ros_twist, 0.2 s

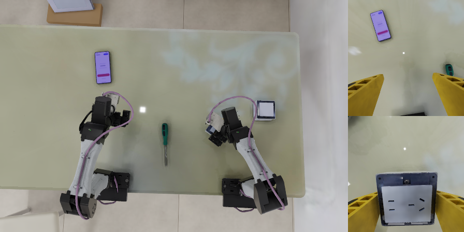R 254 -179 69, 16 26 -95, 84 -54 -1, 86. L 296 274 182, 44 -6 -90, -13 -99 0, 94. Camera 133 14 1422, 12 1 -99, 5 -100 0

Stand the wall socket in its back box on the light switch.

right_twist: {linear: {x: 0.051, y: -0.118, z: 0.046}, angular: {x: 0.02, y: -0.06, z: -0.53}}
right_gripper: {position: 0.070}
left_twist: {linear: {x: 0.000, y: 0.000, z: 0.000}, angular: {x: 0.00, y: 0.00, z: 0.00}}
left_gripper: {position: 0.094}
